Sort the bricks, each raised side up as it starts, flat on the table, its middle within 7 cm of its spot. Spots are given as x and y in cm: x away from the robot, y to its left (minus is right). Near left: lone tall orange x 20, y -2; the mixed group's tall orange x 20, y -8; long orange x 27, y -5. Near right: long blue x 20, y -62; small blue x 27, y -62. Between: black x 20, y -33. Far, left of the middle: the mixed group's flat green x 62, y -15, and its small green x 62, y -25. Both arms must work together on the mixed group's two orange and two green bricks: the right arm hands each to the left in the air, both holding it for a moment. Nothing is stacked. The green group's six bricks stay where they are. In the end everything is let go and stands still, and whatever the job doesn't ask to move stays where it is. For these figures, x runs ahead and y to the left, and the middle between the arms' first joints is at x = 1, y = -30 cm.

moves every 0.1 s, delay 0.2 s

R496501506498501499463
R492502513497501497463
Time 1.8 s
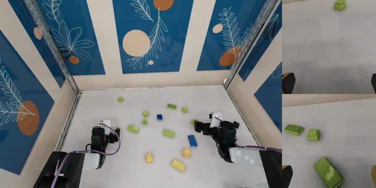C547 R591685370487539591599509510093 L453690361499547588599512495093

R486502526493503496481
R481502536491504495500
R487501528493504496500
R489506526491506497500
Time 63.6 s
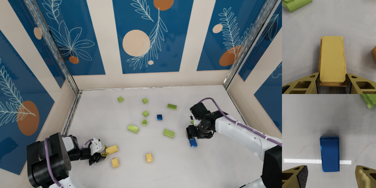C547 R574689345500598521600499507056 L454700328577555531535504406030

R496510509504499502500 L499500500500500501526
R495520509504498502500 L499501500500501501522
R496531506503496501500 L499498503
R498537500500496500500 L499498504
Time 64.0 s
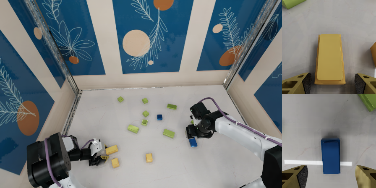C547 R573689346499597524600499507056 L454701327577557530535502406054

R498536498498497500500 L499498504
R499530496498498500500 L499498504
R500526494497498500500 L499498504
R500520493497498500500 L499491503
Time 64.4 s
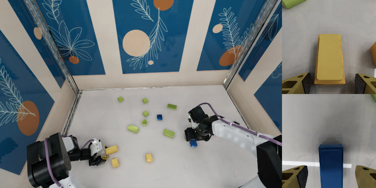C547 R573698346499597523600499509056 L454701327577557530535502406054

R500515495 L499484503
R499512496 L499469503
R499511495 L501454503
R500511494 L503452503504499499500
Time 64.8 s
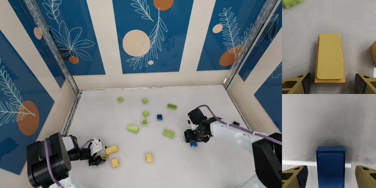C547 R573701346499597523599498510056 L454700327576558528534501406054

R500511494 L516454499502501502500
R500509495 L528460494498502504500
R499505497 L529466495497502504500
R499502499500500501460 L533473494495501506500
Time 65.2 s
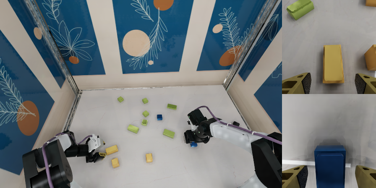C547 R574703345500598522599498511056 L455690328574561529532505405054

R498500500500500501460 L536481493494500509500
R499500499500500501464 L537484494495500510500
R499499500500500501470 L537487495497499512500
R499499500500500501470 L537492498497498513500
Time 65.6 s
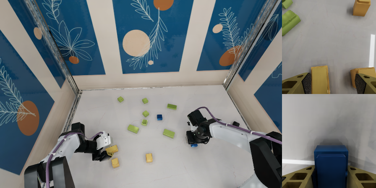C547 R574704345500598521599498511031 L464684326569569521525504403054

R499499499500500500470 L534494501499498512500
R499499500 L535493504501497513500
R499500499 L536490508503497513500
L536486511505498511500
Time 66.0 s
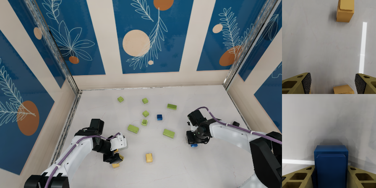C547 R574704345499598521599498511031 L478684319557582508517497402054

R499491500 L539485514507498511500
R499483500 L541489513505498512500
R499479500 L539491510504498511500
R503466498 L540492509504498511500
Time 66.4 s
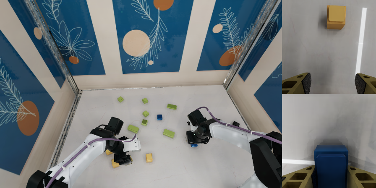C547 R574704345499598521599498511031 L488684317544590504513498401054

R506454495502501501490 L540493506503498512500
R507453494 L535493503502498510500
R516460486501502500490 L527496502502497507500
R525471476499503499490 L519498501501497505500
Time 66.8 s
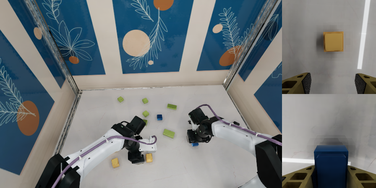C547 R574697344499598522599499511031 L503684318527596503507501400054

R528478472498504498490 L518498502501497504500
R532485466498504498490 L516496502
R534493462497503498490 L511493502502498498500
R536496459496503498490 L508491503502498497500
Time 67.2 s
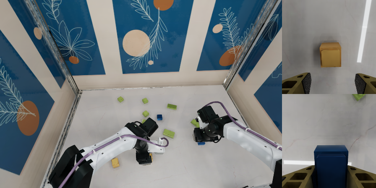C547 R580689340498597525600500506031 L508687317518598502506501400054

R526496469497501499490 L508490503502498496500
R524499470498501499490 L509490503502499496500
R525503468498501499490 L510490503502499495500
R531506463497502499490 L509491502502499496500
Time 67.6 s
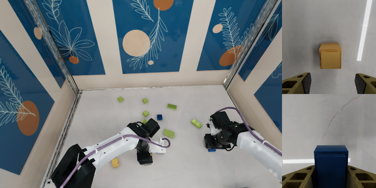C547 R590688331500597524600499501031 L508687317516599503508501400054

R522502472 L507493501501500496500
R516510478 L506494501501500497500
R511517481498498500490 L504495501501500497500
R511521482 L504495501501500497500
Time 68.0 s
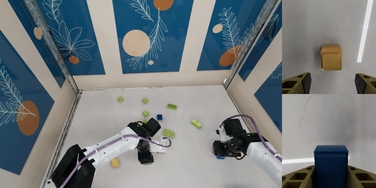C547 R599689324502597523600499496031 L509686318517599503508502400054

R508511493 L503497500
R503507503505498499490 L503497500
R501507507505499499490 L503497500
R501509505504499499490 L502499500
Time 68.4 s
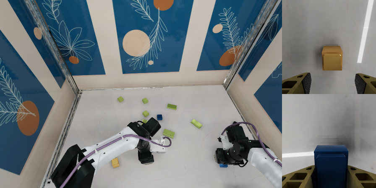C547 R602697316502599517600499497031 L510685318518598504509503400054

R501506505504499500490
R501506505503499500490
R501506505
R501507504
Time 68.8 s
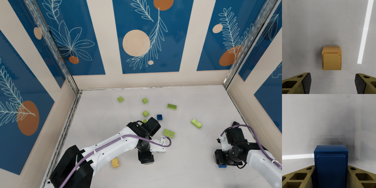C547 R602700316501598519600499498031 L510685318519598504509503400054

R501506503
R501505503
R501505503
R501504503
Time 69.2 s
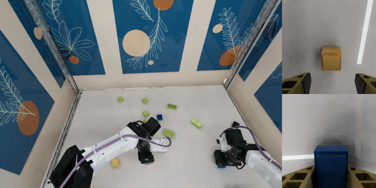C547 R602702317501598520600499498031 L510685318519598504509502400054

R501502502
R501500502
R501500502
hold
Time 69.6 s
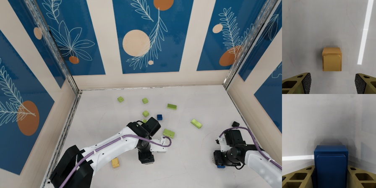C547 R602703317501598520600499498031 L510685318519598504509503400054

hold
hold
hold
hold
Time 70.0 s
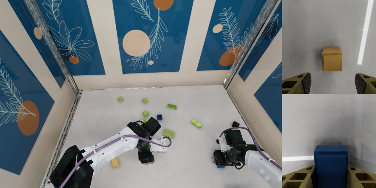C547 R602703318501598521600499498031 L510685318519598504509503400054

hold
R500500500500500499526 L504506503501500499500
R500500500500500499526 L509512506502500497500
R500500500500500500523 L509519506502499498500
L509525505
L506528503
L505530502
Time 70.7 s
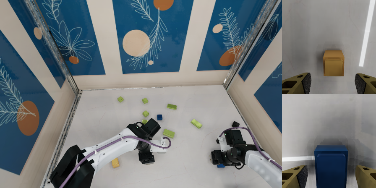C547 R602703318501598521600499498056 L511687319521597506509504400054

R500493499 L502529499498500502500
R500486500 L500527497497500503500
R499471504501499500500 L500520497497500503500
R499457509503497499500 L501515498497500503500
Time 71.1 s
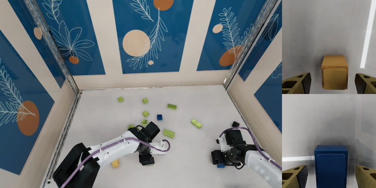C547 R602703318501598521600499498056 L511694319522597506509505400054

R499458510504497499500 L502511499498499502500
R496467517506491500500 L501510499
R493477522507486500500 L501510498
R493482521506486500500 L501510498498500502500
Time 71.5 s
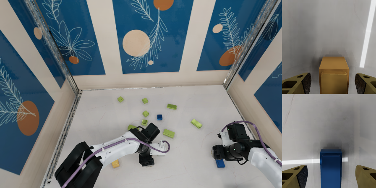C547 R602694322501596526600499499056 L511696319521598506509504400054

R491484531509484501500 L500509498498500502500
R489485541513481502500 L500506498
R491486539513484502500 L500502499
R490485546517482503500 L500500499500500500460
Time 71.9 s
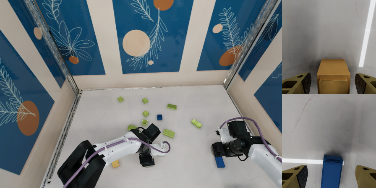C547 R601692326498596528599498512056 L511698319520598504509503400054

R489484551519480504500 L500500500500500500460
R491485545516484504500 L500500500500500500464
R491483550518483505500 L500500500500500500471
R490482554520481506500 L500500500500500500471
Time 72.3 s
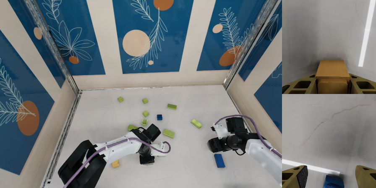C547 R598693336490593535596500528056 L511698318520598504509503400030

R492483546517485505500 L500500500500500500471
R490483549518483506500
R488481553519480507500
R491482546517484506500
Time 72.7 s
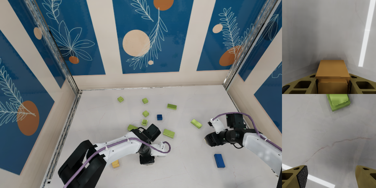C547 R596694346480589542591501541056 L511698318520598504509503400029

R490482548518483507500 L500490500
R489481549518481509500 L500480500
R490482548517482508500 L499465500
R491482541515485507500 L499451500
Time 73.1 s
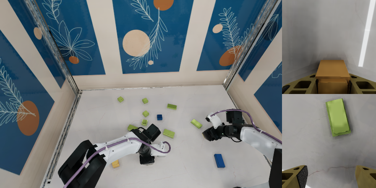C547 R594694357468583546584502554056 L511698318520598504509502400029

R491482531514487506500 L498445499
R493482523511491505500 L484446495500498500490
R496484517509494504500 L471451492499496502490
R497485513507496503500 L470464491498496502490
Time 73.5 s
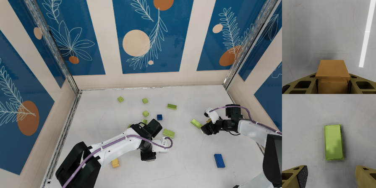C547 R591693366458577548576501565056 L513688320521598506509504401029

R498486513506497502500 L463471493498495502490
R499486513506498502500 L457476494499494501490
R499487513505498502500 L451478493499494501490
R499489510504498502500 L446484489498495501490
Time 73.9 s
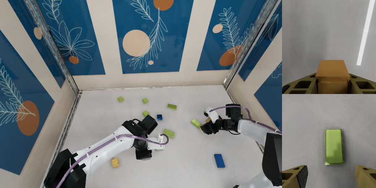C547 R591692367455575549574501567056 L506680319520598506514504401029

R499494506503499501500 L446490486498496502490
R499498501 L446494485497496502490
L462494486497498502490
L463494487498499501490
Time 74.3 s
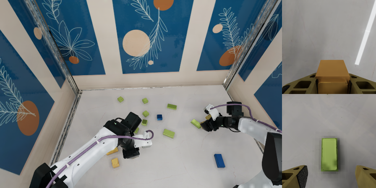C547 R590689370454572552573499568056 L491676319520598509524504403029

L460495487498499500490
R500502499 L451496485498497500490
R500502499 L463494486
R500502498 L466497485498500500490
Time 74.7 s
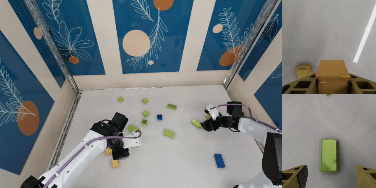C547 R590689370453572552573498568056 L479676318519598510531504405029

R500502498 L464500485497499500490
R500502498 L455503484497497500490
R500502498 L467500484
R500502498 L473507484498502500490
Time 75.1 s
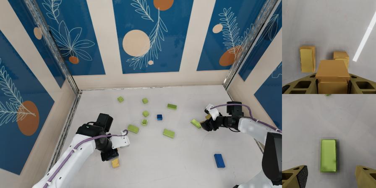C547 R590689370453571552573498568056 L469676318518598512536504407029

R500502498 L474516484498502499490
R500502498 L470522486498500499490
R500501498 L479525493
L491523500504504499490
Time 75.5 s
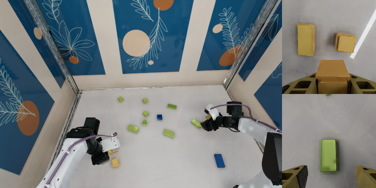C547 R590689370453572552573498568056 L456682314516598508542501409030

L498522503505505499490
L499513505504504499490
L499511506504502499490
L500511505503502499490
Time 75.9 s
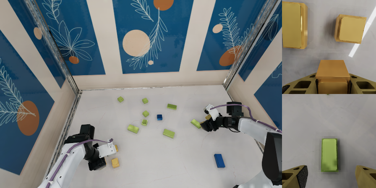C547 R590689370453572552573499568056 L453690311516598508542500409030

L500512502
L500509502
L500506503
L500506502
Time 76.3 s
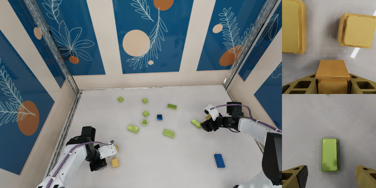C547 R590689370453572552573499568056 L453695312516598509542501409030

L500507500
L500507499
L500506500
L500503501
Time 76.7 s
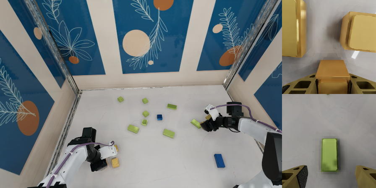C547 R590689370453572552573499568056 L453697313516598510542502409030

hold
L500502499
L500502498
L499501497
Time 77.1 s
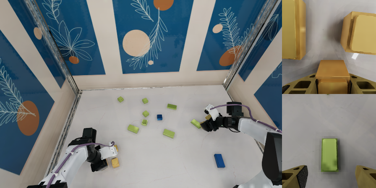C547 R590689370453572552573499568056 L453698313517598510542502409030

L499501497
L499501497
L499501498
L499501498
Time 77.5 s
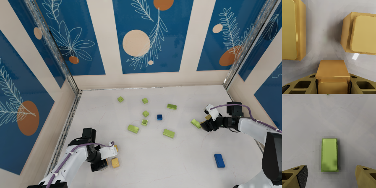C547 R590689370453572552573499568056 L453698313517598510541502409030

L499501498
L499501498
L499501498
L499501498
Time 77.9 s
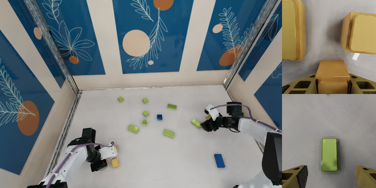C547 R590689370453572552573499568056 L453698313518598510540502408030

R499506505502500500500 L499501499500499500526
R498511510505500499500 L499501499500499500526
R497523512505500499500 L499501499500499500523
R496533513504500500500 L500497503
R496538507499500500500 L500496505
R495538501496500501500 L500496504
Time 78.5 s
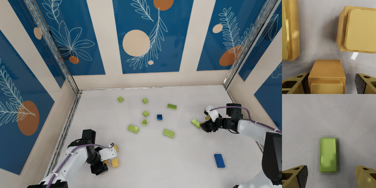C547 R590692370454571554573496568056 L453699312518598509540501409054

R497524502 L500496505
R498514504 L500496504
R498509505 L500490504
R498509504 L500485504
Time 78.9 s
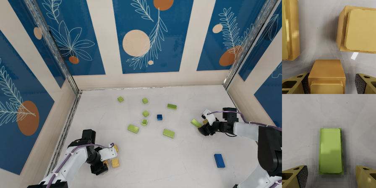C547 R590701370454572551573499568056 L453699312518598509540501409055

R497509504 L500479503
R497510503 L500477497
R497508502 L504470494497501499500
R499505502 L509463493496502497500
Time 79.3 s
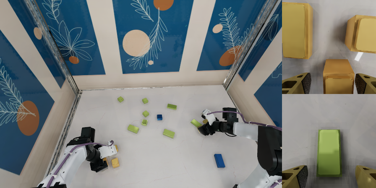C547 R590701370454572552573498568056 L452695315518597514540506409055

R500502501 L509469492496502497500
R500501501500500500460 L521477496497504493500
R500500500500500500460 L533486499497506489500
R500500500500500500464 L537488502498507488500
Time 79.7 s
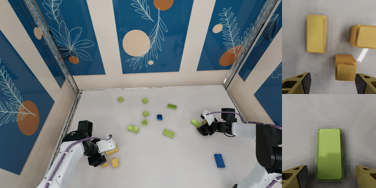C547 R589703371453572552573499568047 L453686318518597517540508409055

R500500500500500500470 L539491509499506486500
R500500500500500500470 L542494513499506484500
R500500500500500500470 L544495518501507483500
L546494523503507482500
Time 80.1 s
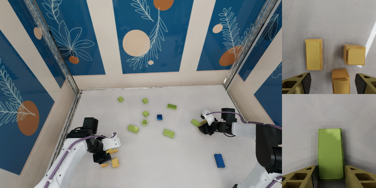C547 R589703371453572552573499568031 L462682320528595515533505406055

L548493527505507482500
L547493528505507482500
R500493500 L548493529505507481500
R500487500 L549492529505507481500
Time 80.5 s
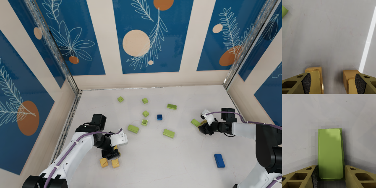C547 R589703371453572552573499568031 L474683325542590513525502403055

R500481500 L549492528505508481500
R497472499500499500490 L549491528504508480500
R494462498500497500490 L549491528504508480500
R492455499501496500490 L549491527503508480500
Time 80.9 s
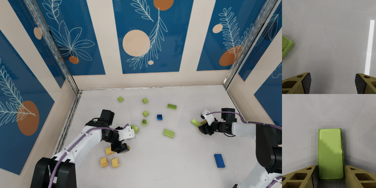C547 R589703370453572551573500568031 L486683333555582512518502402055

R484457498502493500490 L550491526503509480500
R476463492501490500490 L550490526503509479500
R474471489500488500490 L546490523502508481500
R468473487501485500490 L540490519501507483500
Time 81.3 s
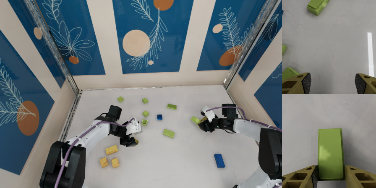C547 R587695371452572550572499569031 L496682340567574510512502401055

R463472486502482500490 L535490516501507485500
R462472487503482501490 L530492512501506486500
R459472486504480502490 L522494507500505490500
R459473486504480502490 L516495502499503492500
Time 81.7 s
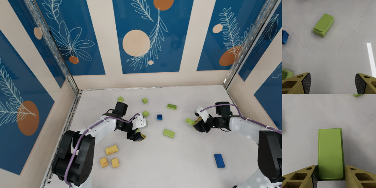C547 R578693367448574542564501577031 L506682347576564507506503400055

R461474486504481502490 L512494501499503494500
R459475486503480503490 L510495500499502495500
R458477485502479503490 L510496500499502496500
R462480486502481503490 L509497499499502496500
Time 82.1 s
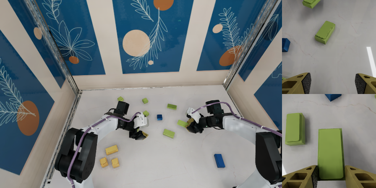C547 R564690363441574532547500588031 L509681349580560505504504400055

R460484484500480503490 L508498499499502497500
R460490481499480502490 L505499500
R463490483498481502490 L502500500
R465489483498482502490 L501500500
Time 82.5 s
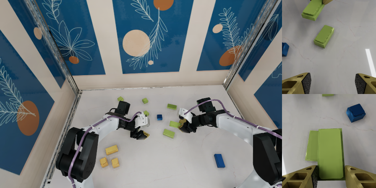C547 R551686360436573523530497595031 L511680348582558504503503400055

R471489486498484502490
R474490486498486502490
R478491486498487502490
R483491488498489503490
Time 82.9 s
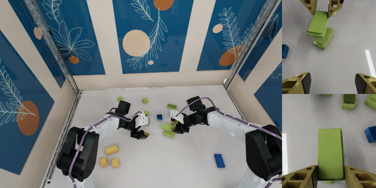C547 R541685357433573513516497599031 L512680349582557503502503400055

R486490490498491503490
R488490491498492503490
R487490491498492503490
R487490491498492503490
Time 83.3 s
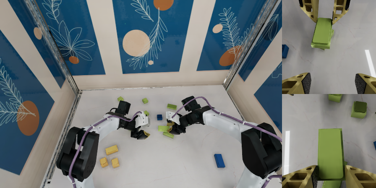C547 R535685355432573507507497600031 L512680349582557503502503400055

R488490491498492502490
R489490491498492502490
R492490492498494502490
R495492492498495502490
